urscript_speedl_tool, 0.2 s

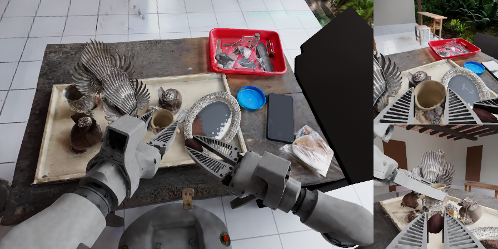R 43 460 196, -84 15 53, 54 1 84, 27. L -35 435 249, 34 47 81, 92 0 -38, 54. Base. Camera 568, 5 87 48, 100 -5 0

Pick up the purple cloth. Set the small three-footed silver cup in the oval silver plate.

speedl(in_tool([0.045, 0.021, 0.073, 0.38, 0.03, -0.06]), a=5) # right
rq_move(204) # right
speedl(in_tool([0.008, -0.005, -0.002, -0.09, 0.01, 0.05]), a=5) # left
rq_move(179) # left
set_base([0.000, 0.000, 0.00])
